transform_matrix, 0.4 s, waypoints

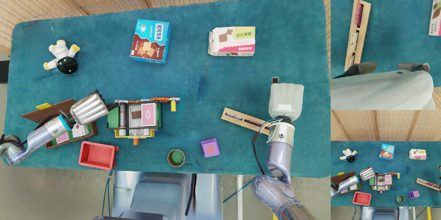R 453 -459 158, 15 6 -99, 99 -9 14, 39, tips -6 95 117, -20 137 140, -25 92 89, -46 87 89, -60 89 72. L 437 120 155, 3 -11 -99, 30 -95 12, 71, tips 31 86 126, 47 152 135, 43 85 81, 56 87 66, 71 88 55. Camera 342 -253 906, 10 19 -98, 1 -98 -19
right matrix: 0.076 0.986 0.149 0.453 0.995 -0.086 0.060 -0.459 0.072 0.144 -0.987 0.158; gripper: 0.039; thumb: -0.006 0.095 0.117; index: -0.020 0.137 0.140; middle: -0.025 0.092 0.089; ring: -0.046 0.087 0.089; little: -0.060 0.089 0.072
left matrix: 0.954 0.300 0.026 0.437 0.301 -0.947 -0.114 0.120 -0.009 0.116 -0.993 0.155; gripper: 0.071; thumb: 0.031 0.086 0.126; index: 0.047 0.152 0.135; middle: 0.043 0.085 0.081; ring: 0.056 0.087 0.066; little: 0.071 0.088 0.055

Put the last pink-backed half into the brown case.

right matrix: 0.078 0.986 0.147 0.453 0.994 -0.087 0.059 -0.459 0.071 0.142 -0.987 0.158; gripper: 0.046; index: -0.020 0.136 0.140
left matrix: 0.989 0.135 0.059 0.407 0.142 -0.978 -0.152 -0.019 0.037 0.159 -0.987 0.134; gripper: 0.070; thumb: 0.031 0.086 0.125; index: 0.047 0.151 0.135
